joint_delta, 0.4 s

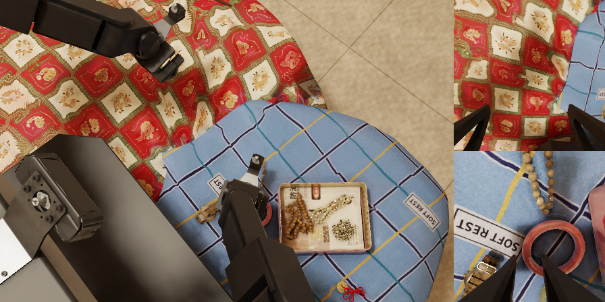R joints -35 5 93 -55 -66 -28 43, 350 -3 31, 9 8 -99, 50 -87 -2, 30. L joints 47 -54 -86 95 93 46 -37, 387 327 208, 19 2 -98, 12 -99 1, 89. Camera 137 -203 1285, 21 25 -95, 77 -64 0

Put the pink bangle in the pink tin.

R509476499560496531481501 L500500500500500500500501
